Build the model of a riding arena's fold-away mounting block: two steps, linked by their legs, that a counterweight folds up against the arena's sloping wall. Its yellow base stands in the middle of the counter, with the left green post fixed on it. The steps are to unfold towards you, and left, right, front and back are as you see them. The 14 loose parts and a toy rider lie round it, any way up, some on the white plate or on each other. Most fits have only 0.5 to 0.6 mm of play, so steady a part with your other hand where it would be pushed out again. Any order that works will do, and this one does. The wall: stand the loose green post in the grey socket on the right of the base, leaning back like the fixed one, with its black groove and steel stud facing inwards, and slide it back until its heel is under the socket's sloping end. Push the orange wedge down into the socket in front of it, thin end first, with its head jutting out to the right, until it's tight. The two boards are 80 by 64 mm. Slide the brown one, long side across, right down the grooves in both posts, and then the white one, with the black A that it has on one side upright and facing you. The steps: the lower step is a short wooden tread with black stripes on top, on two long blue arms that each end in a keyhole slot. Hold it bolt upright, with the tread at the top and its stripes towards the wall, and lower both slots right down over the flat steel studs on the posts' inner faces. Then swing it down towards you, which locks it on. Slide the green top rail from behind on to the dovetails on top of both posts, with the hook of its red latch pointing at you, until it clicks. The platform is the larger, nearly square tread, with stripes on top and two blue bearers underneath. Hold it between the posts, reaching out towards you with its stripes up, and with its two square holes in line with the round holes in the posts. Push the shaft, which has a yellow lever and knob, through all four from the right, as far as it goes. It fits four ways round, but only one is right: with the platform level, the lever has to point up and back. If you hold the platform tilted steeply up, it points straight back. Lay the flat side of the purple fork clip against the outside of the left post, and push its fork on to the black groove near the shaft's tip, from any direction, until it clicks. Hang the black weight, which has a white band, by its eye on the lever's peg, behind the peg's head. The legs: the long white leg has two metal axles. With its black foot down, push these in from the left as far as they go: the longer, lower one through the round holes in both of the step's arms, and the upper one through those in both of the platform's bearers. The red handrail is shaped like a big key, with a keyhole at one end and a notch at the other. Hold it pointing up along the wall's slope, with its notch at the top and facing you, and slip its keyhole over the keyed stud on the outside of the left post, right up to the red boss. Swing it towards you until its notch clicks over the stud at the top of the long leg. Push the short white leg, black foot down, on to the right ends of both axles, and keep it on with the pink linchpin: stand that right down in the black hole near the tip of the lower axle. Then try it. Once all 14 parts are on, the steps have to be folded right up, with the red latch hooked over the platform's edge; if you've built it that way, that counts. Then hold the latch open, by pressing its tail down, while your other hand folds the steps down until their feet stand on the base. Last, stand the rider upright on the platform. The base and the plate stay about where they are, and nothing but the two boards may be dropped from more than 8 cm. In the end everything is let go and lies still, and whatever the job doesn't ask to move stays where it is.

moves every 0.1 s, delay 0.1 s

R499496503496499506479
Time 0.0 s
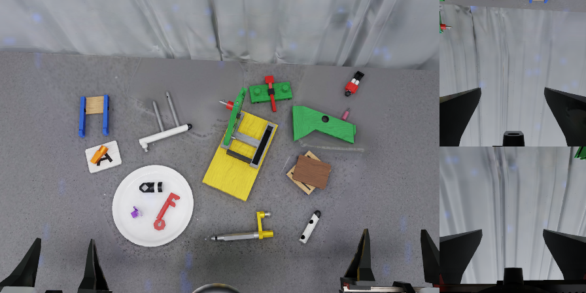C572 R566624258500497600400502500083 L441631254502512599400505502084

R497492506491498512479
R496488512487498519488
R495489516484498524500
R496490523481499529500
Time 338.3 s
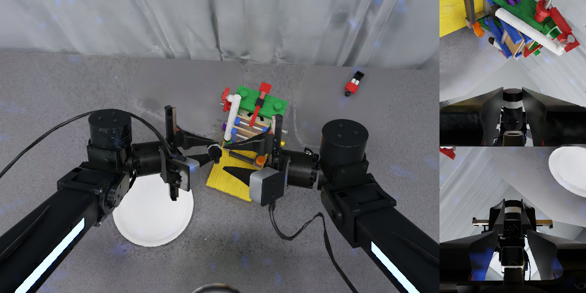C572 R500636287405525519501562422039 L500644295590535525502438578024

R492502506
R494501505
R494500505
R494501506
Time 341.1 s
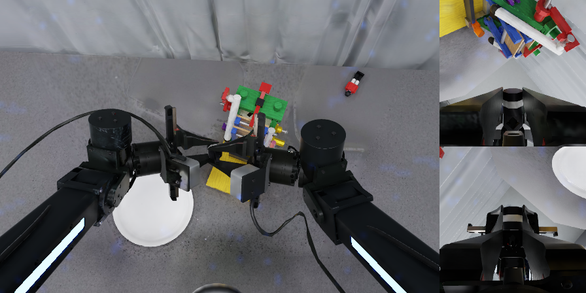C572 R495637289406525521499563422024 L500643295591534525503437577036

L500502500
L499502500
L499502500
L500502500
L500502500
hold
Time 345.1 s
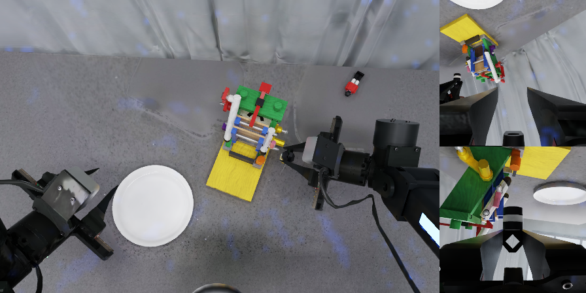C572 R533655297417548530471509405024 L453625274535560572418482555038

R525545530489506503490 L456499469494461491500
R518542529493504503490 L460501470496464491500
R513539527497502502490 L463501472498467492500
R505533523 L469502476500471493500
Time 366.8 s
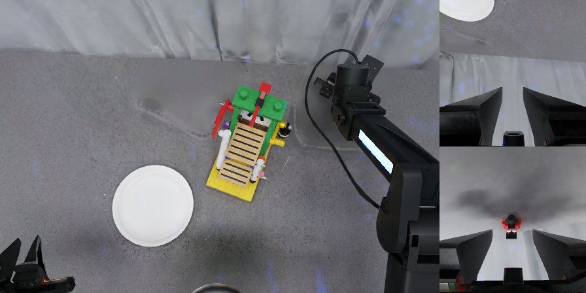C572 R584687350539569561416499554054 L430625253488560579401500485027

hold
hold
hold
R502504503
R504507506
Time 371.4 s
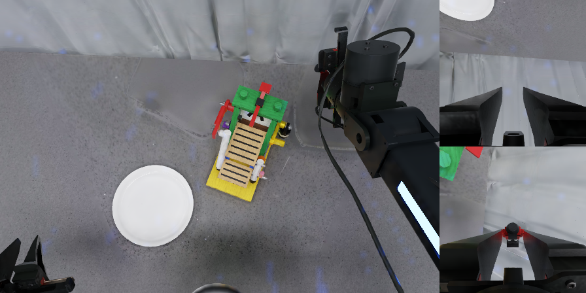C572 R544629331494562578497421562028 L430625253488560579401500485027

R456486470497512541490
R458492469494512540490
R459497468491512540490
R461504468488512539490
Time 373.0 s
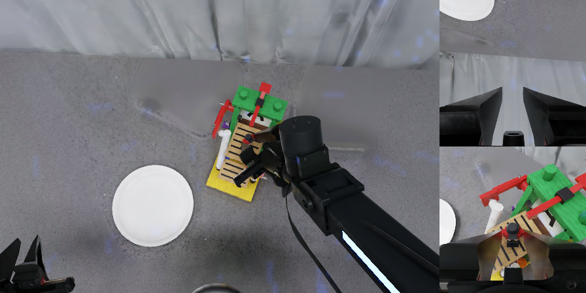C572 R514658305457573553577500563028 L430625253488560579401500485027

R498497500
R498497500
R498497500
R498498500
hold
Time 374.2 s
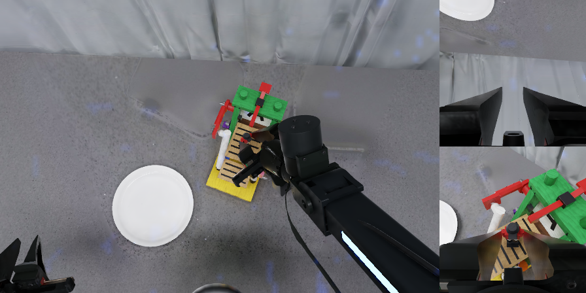C572 R513658305455572554577500564028 L430625253488560579401500485027

R502505500500503499490
R502504500
R502503500
R502503501
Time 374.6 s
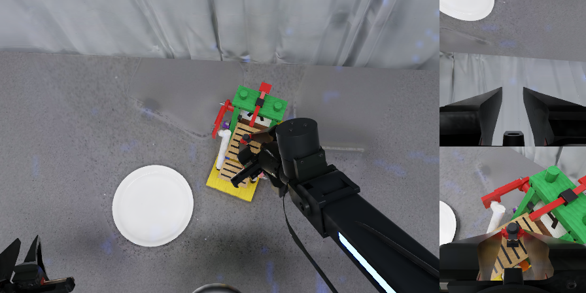C572 R513659305456572555578499563028 L430625253488560579401500485027

R502503500
R502502500
R502502500
hold
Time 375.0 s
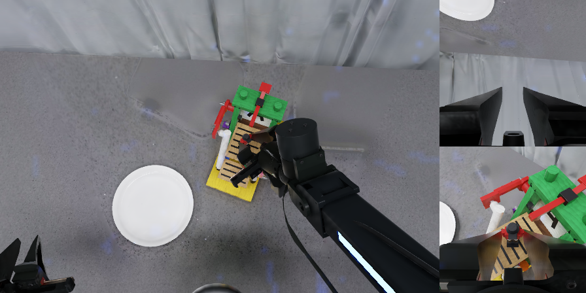C572 R513659305457572555578500562028 L430625253488560579401500485027

hold
R501501500499501500519
R501501500499501500519
R501501500499500500517
hold
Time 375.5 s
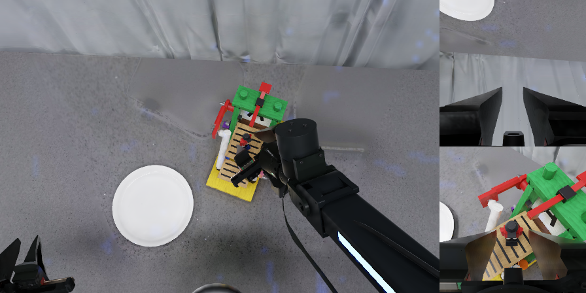C572 R514660305458572555579500561046 L430625253488560579401500485027

hold
R498499500
hold
hold
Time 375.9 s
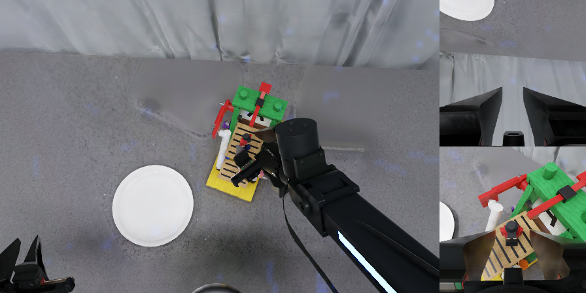C572 R514659305457572554579500562046 L430625253488560579401500485027

hold
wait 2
R504493494
R508486489
R510484487
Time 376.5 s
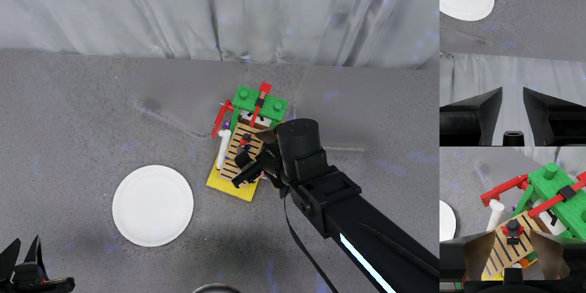C572 R515657303457572555579500562046 L430625253488560579401500485027

R509486488
R505494491
R502498496
R501501498
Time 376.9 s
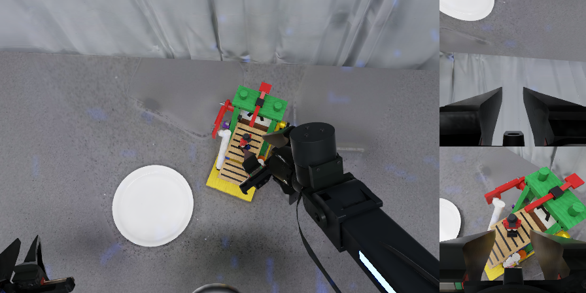C572 R517653300457572555579500562046 L430625253488560579401500485027

hold
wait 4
R507494498505496494500
R514488496509491489500
R523482494513486482500
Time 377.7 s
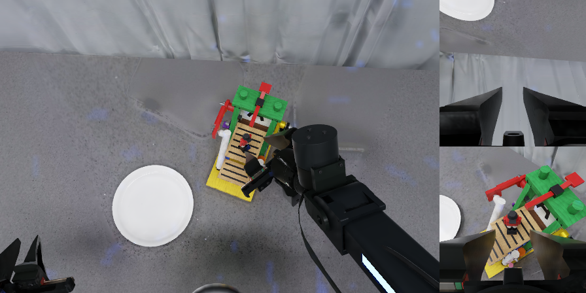C572 R519651299458571556575493565046 L430625253488560579401500485027

R527480492515484478500
R531478488517481473500
R533477485518478469500
R535478483518477466500
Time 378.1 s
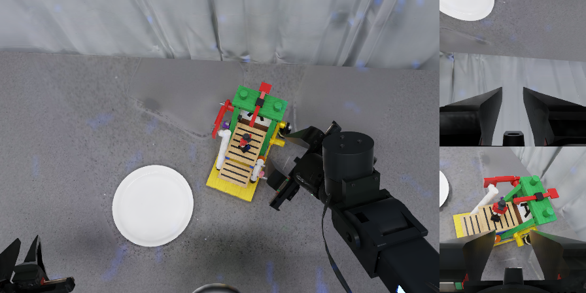C572 R530641295464570562552459575046 L430625253488560579401500485027

R535480482517477465500
R534482480516477464500
R533482479515477464500
R532484478514478463500
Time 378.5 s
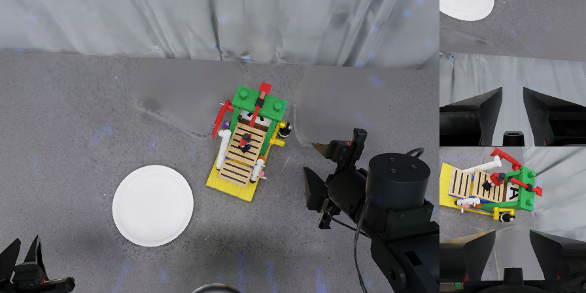C572 R544633287475567570501428570046 L430625253488560579401500485027

R531485477513478463500
R530487476512478462500
R529488475511479461500
R528490474509479460500
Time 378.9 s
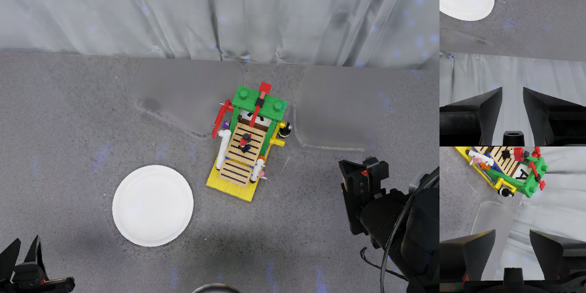C572 R554628278485565575452429552046 L430625253488560579401500485027

R528491474508479460500
R526493474507480460500
R525494474506480460500
R522495476504482462500
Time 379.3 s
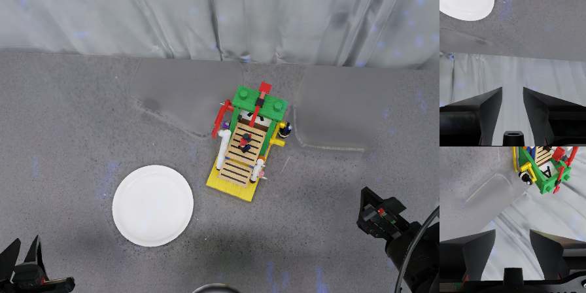C572 R562626269494562578418453532046 L430625253488560579401500485027

R520496478503483465500
R516497482502486470500
R514497484502488473500
R511497488501491479500
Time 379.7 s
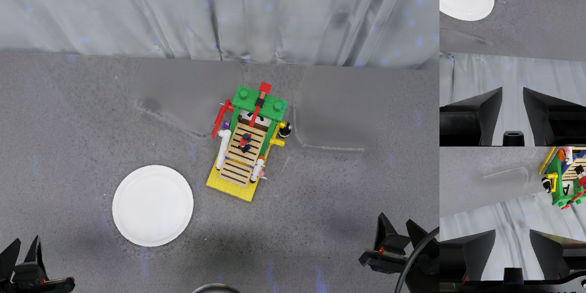C572 R568626261502561580402486513046 L430625253488560579401500485027

R509497491501493483500
R506497496501496490500
R504496499502499495500
R502495501
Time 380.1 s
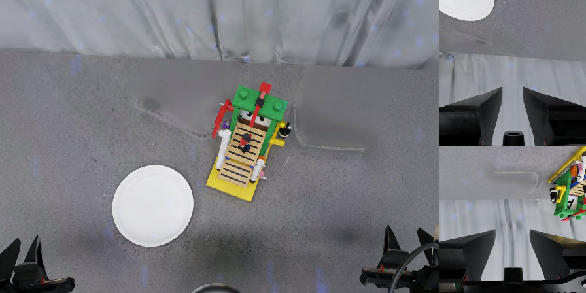C572 R570627259505560580400500507046 L430625253488560579401500485027

R501495501
R501495501
R501495501
R501496501
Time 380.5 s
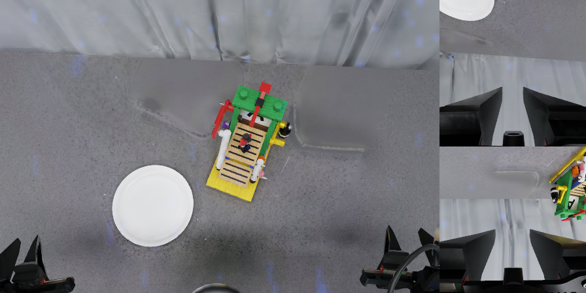C572 R570626259506560580400501507046 L430625253488560579401500485027

R501497501
hold
hold
hold
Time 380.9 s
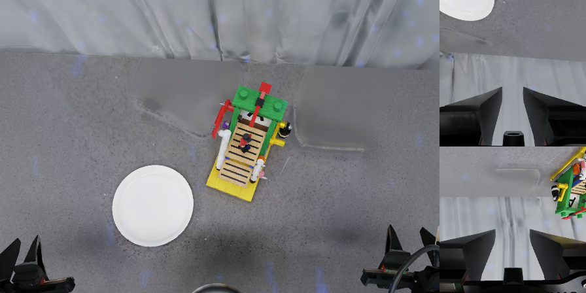C572 R570625259506559581400501507046 L430625253488560579401500485027

hold
R495499513500496503460
R489499526501492505460
R482500541502487508467
R478500549503484510486
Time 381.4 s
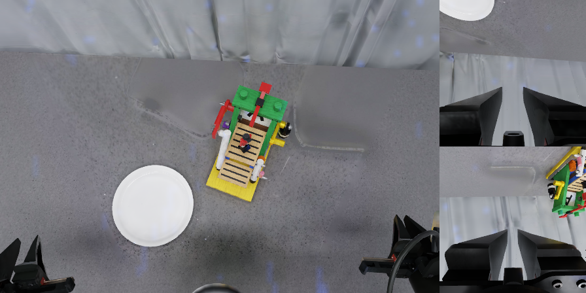C572 R567626267497559581400495500000 L430625253488560579401500485027

R475505558505481512500
R473509562506479514500
R473518562507477515500
R474523559508475515500
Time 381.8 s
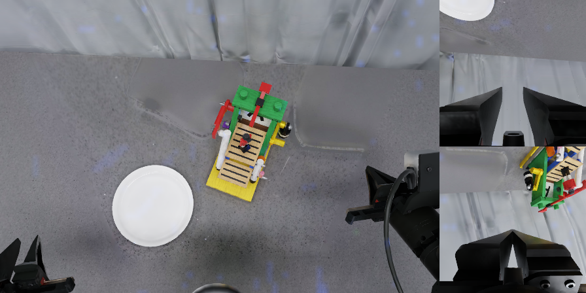C572 R558631289469554578405479476000 L430625253488560579401500485027

R475534551508474516500
R476541544509473517500
R479550529510473517500
R481554516510473516500
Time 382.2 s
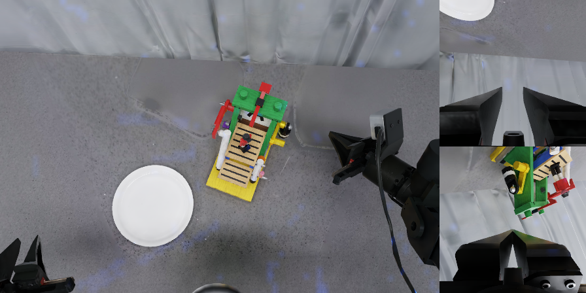C572 R550649306436538566424463447000 L430625253488560579401500485027

R483553501510475514500
R485549492509478513500
R485537491507483510500
R483527493505488507500
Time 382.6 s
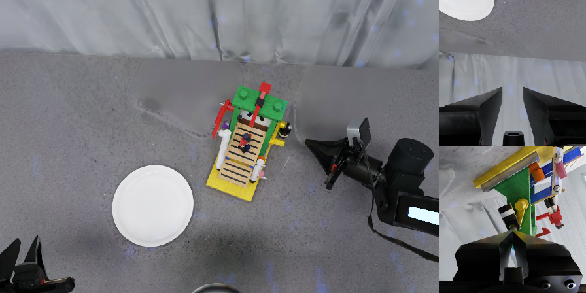C572 R545668305416521550447457427000 L430625253488560579401500485027

R480513499503493504500
R477507503500496502500
R485503503
R494505500
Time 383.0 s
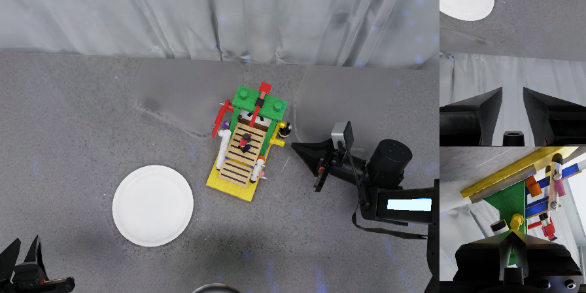C572 R538670307412516545453460422000 L430625253488560579401500485027

R499507497
R499506497
R500504498
R500503499
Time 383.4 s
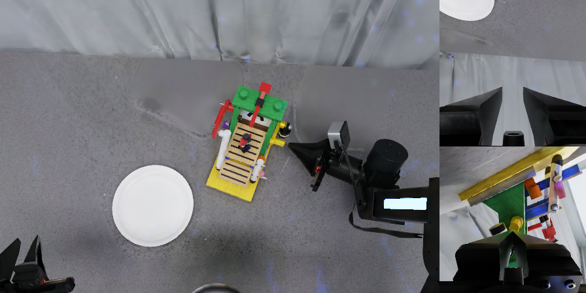C572 R538671306412517545452459422000 L430625253488560579401500485027

R500502499
hold
hold
hold
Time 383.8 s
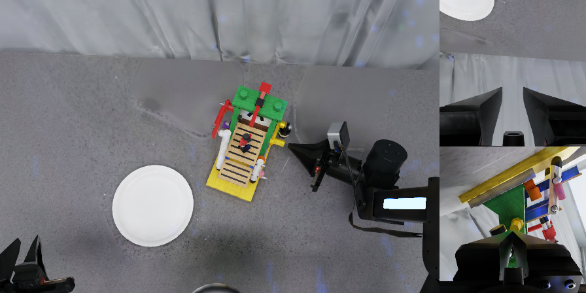C572 R538672306412517545453458423000 L430625253488560579401500485027

R498499501
R496499502
R494500502
R493500503
R492499502501500500500
R492498501501499500500
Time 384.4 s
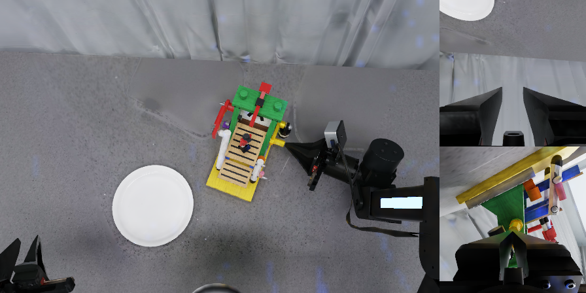C572 R536672307412517545453458423000 L430625253488560579401500485027

R494499500
R495499500
R498500500
R500500501500501500500
R502500499
R504500498
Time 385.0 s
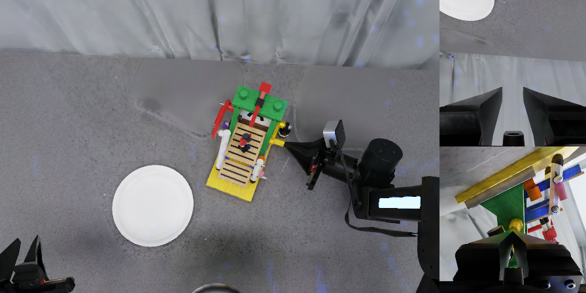C572 R536672307412517545452457423000 L430625253488560579401500485027

R506500498
R506499497
R503499497
R500499498
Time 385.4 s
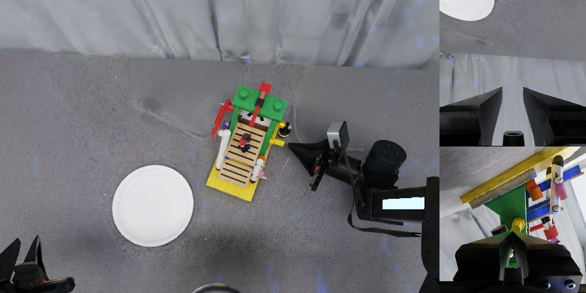C572 R538672306413517546452457424000 L430625253488560579401500485027

R499499499
R499499499
R499499499
R499499499
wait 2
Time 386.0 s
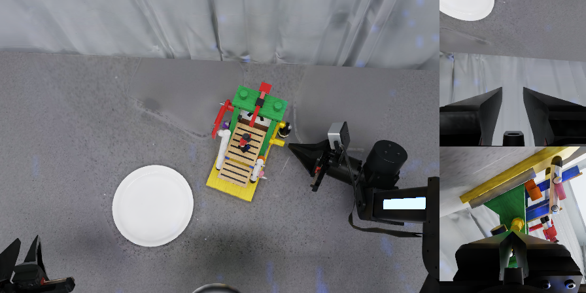C572 R538672306412517545452457423000 L430625253488560579401500485027

hold
R511496495
R521493491500501499500
R523478497498507496500
R516465505496511493500
